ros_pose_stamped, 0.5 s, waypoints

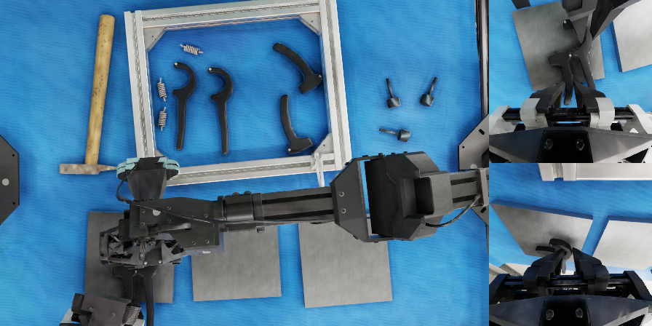R -128 140 34, -35 11 -93, 6 -99 -14, 15. L -213 191 27, 39 -9 -92, -23 -97 0, 16. Camera 1 -3 836, 2 -1 -100, -2 -100 1
right_pose: {position: {x: -0.1279, y: 0.1401, z: 0.0344}, orientation: {x: -0.981, y: -0.040, z: 0.177, w: 0.063}}
right_gripper: {position: 0.0147}
left_pose: {position: {x: -0.2126, y: 0.1909, z: 0.0271}, orientation: {x: 0.972, y: -0.116, z: 0.204, w: 0.024}}
left_gripper: {position: 0.0156}

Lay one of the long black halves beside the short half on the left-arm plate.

right_pose: {position: {x: -0.1277, y: 0.1391, z: 0.0269}, orientation: {x: -0.982, y: -0.038, z: 0.176, w: 0.057}}
right_gripper: {position: 0.0000}
left_pose: {position: {x: -0.2127, y: 0.1911, z: 0.0272}, orientation: {x: 0.972, y: -0.115, z: 0.204, w: 0.024}}
left_gripper: {position: 0.0000}
